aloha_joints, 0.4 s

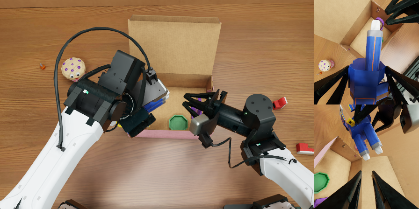R joints 16 74 23 37 -44 -73, 295 -49 197, 49 85 -17, 47 -9 88, 20. L joints -29 82 79 -67 5 27, 267 83 225, 27 -24 -93, -83 -56 -9, 74. Camera 23 42 902, 35 -1 -94, -3 -100 0
[-0.505, 1.436, 1.383, -1.167, 0.080, 0.467, 0.84, 0.275, 1.290, 0.405, 0.638, -0.776, -1.266, 0.23]

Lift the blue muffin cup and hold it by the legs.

[-0.505, 1.436, 1.383, -1.166, 0.080, 0.467, 0.38, 0.267, 1.401, 0.376, 0.889, -0.959, -1.513, 0.23]
